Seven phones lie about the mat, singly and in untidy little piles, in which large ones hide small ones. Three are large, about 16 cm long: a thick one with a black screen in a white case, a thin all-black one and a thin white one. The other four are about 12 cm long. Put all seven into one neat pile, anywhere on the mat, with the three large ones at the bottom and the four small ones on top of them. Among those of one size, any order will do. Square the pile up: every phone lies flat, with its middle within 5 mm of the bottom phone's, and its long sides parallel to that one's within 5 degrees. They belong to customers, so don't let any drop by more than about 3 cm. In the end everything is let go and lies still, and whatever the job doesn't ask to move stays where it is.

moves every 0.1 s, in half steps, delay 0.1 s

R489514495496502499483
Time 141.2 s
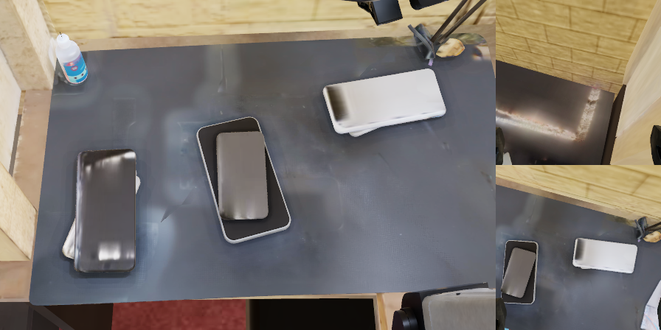C565 R538606347487589544593495537098 L411603294472553580594498535098

R479530491490506500483
R462548485485508501492
R455554483487512501500
R449560482487514501500
R464540486492514500500
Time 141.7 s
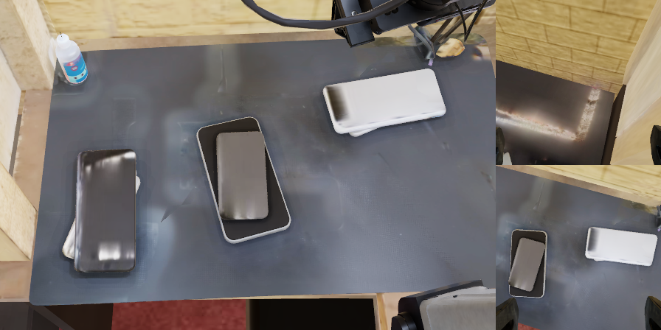C565 R531615345488593535593498537082 L411603294472553580594498535098

R465534484494516501500
R459540484492516500500
R450552478489514502500
R462540485492514500500
R460544487490516500500
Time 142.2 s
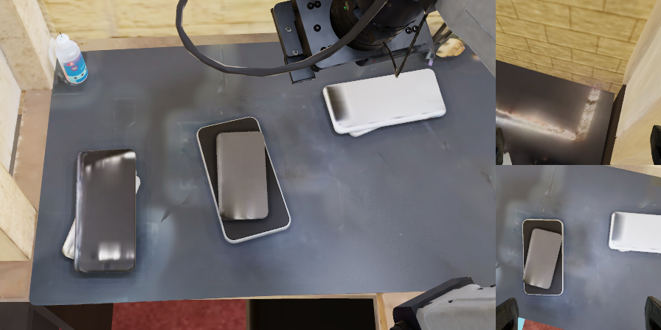C565 R522626340490595528595500533082 L411603294472553580594498535098

R454550487490516500500
R445562481486516499500
R459550484488514499500
R460550487488514499500
R456552486489514502500
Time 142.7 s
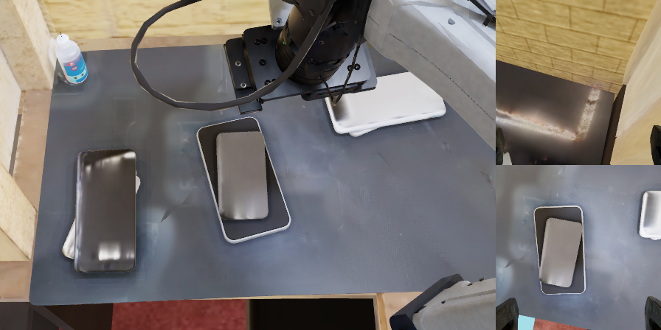C565 R512637337492598520596502527082 L411603294472553580594498535098

R447564481485514501500
R461550483488512499500
R470556487485514501500
R476560490485514501500
R476568488484512500500
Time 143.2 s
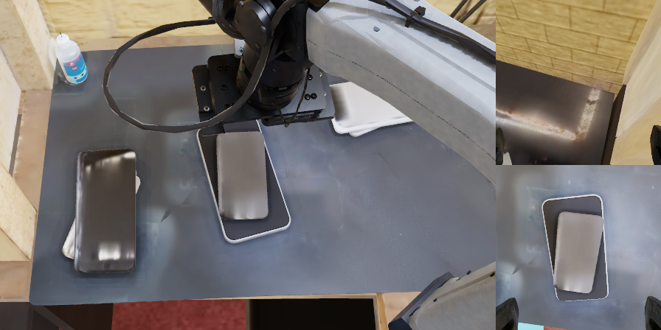C565 R505648334495599514598502521082 L411603294472553580594498535098

R478554487485508501500
R486544489489510502500
R490536491494510501500
R494536490494510499500
R494526492494508499500
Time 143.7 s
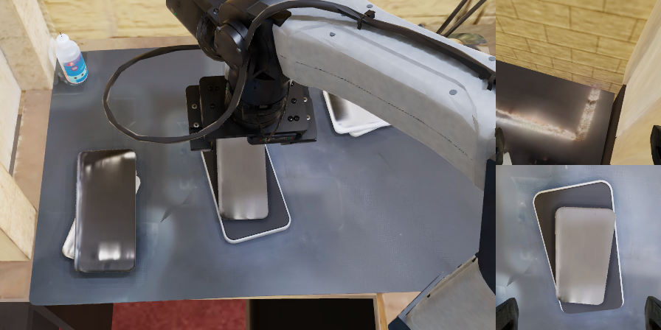C565 R504659333497600508599502514082 L411603294472553580594498535098

R495522495496508499500
R495520497496506499500
R495522495496506499500
R495522495496504499500
R495522495496504499500
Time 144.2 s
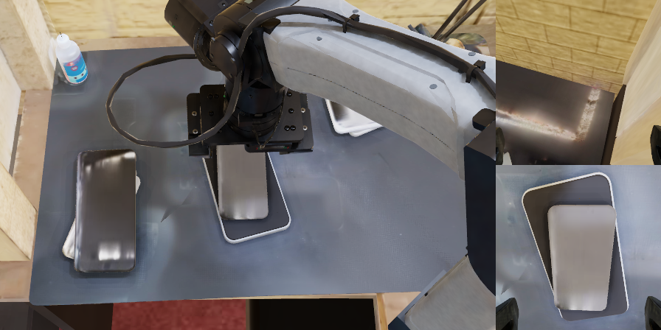C565 R504663333498600506599501510082 L411603294472553580594498535098

R495520495
R495516495
R495510495
R495506497
R495506497
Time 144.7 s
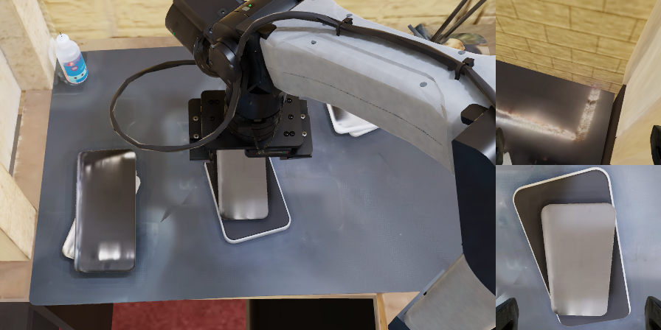C565 R504665332499600505600501509082 L411603294472553580594498535098

R493506496
R493506496
R493504496
R495504497
R495504497
R495504497
R495504497
R495504497
R494504499
R496504499
R496504499
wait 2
R498520501497502497500
R497534503495500497500
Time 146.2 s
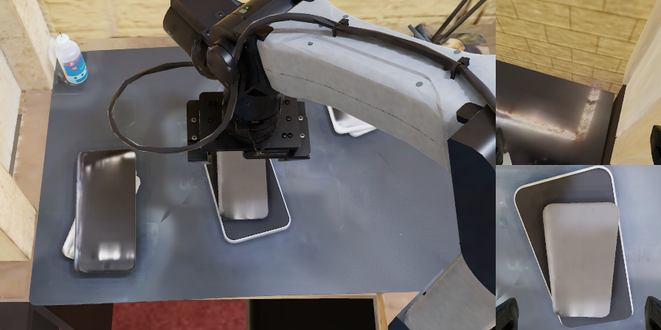C565 R504666332499600505600501509082 L411603294472553580594498535098

R500542502493500494500
R502528500
R501522502
R501520502
R502522500497500497500
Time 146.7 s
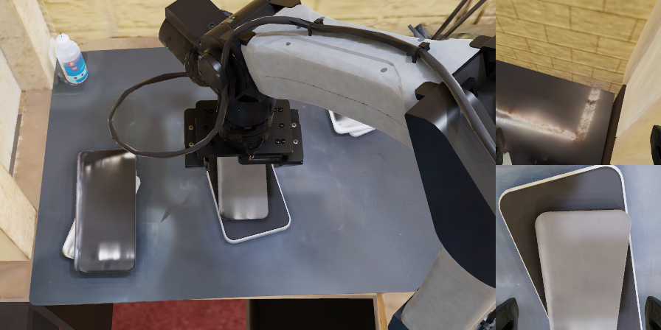C565 R503672333501600502600499508082 L411603294472553580594498535098

R504520499
R501514502
R501512502
R501514502498500500500
R504516501
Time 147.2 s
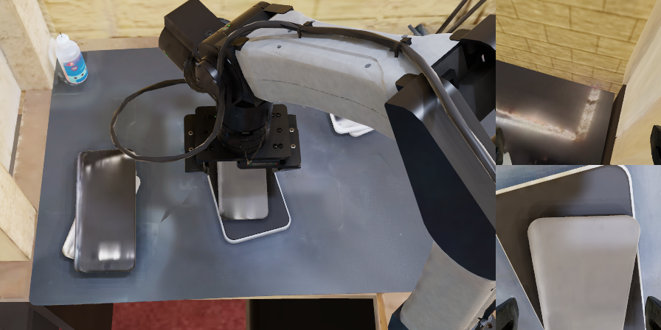C565 R503676333502600501600498508082 L411603294472553580594498535098

R504512501
R504506501
hold
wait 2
R502500500498500500495
R502500500498498500495
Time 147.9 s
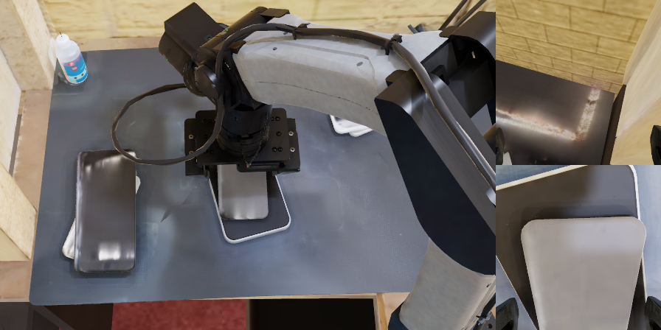C565 R503678333502600500600498508081 L411603294472553580594498535098

R500500500500498500490
R500498502500498500490
R500498502500498500490
R501498502500500500490
R500498502500498500490
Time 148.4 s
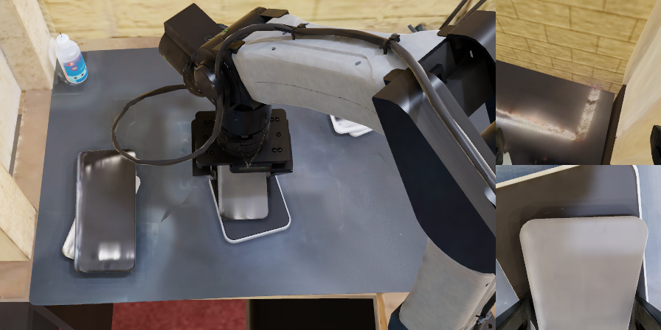C565 R503678332503600499600497509064 L411603294472553580594498535098

R500498502500498500490
R500498502500500500490
R500498502500500500495
R500498502500498500495
R491462512507500506495
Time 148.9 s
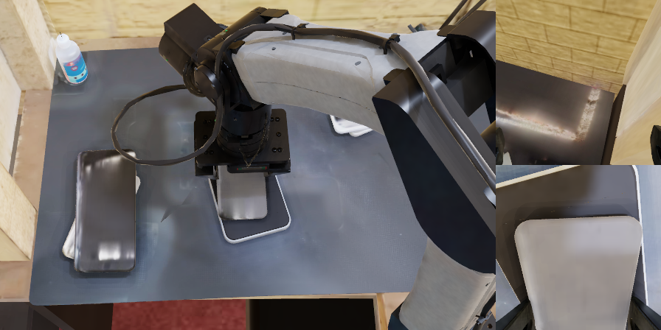C565 R503678332503600499600497509061 L411603294472553580594498535098

R483428521516500512505
R495402519514498511500
R508382518512496509500
R531408516514494509500
R555444513514492509500
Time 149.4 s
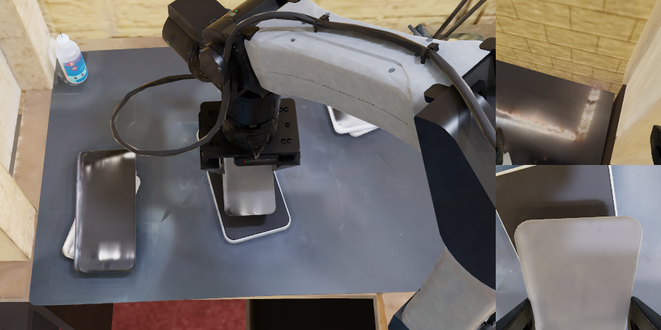C565 R506669331503600499600497509061 L411603294472553580594498535098

R565470503513492505500
R576488489508490502500
R579492488508488502500
R582492490510488502500
R563488496510488502500
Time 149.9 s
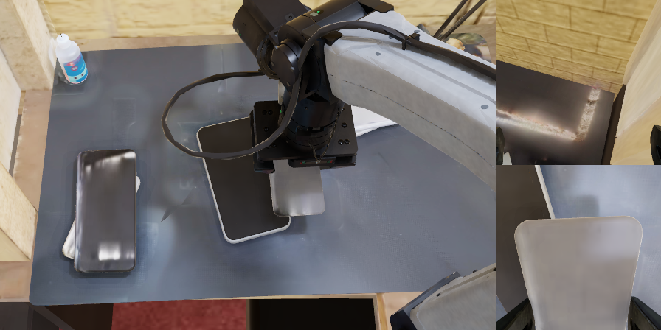C565 R521666329501600502599499511061 L411603294472553580594498535098

R550510497510486502500
R541528499510486502500
R536528496506488499500
R520524492502486499500
R507520496500486498500
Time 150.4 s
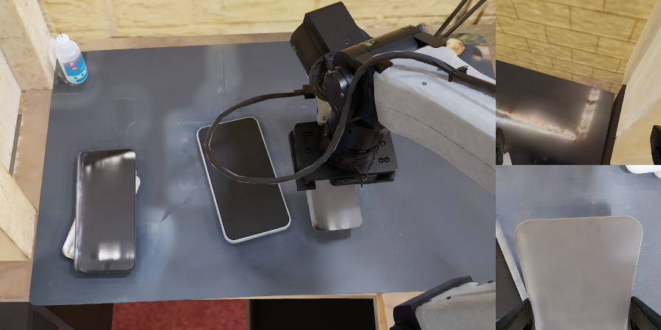C565 R530672327500600504599499517061 L411603294472553580594498535098

R503516495499490498500
R501516494497492497500
R501516494499492498500
R501514494498494500500
R501512494499494498500
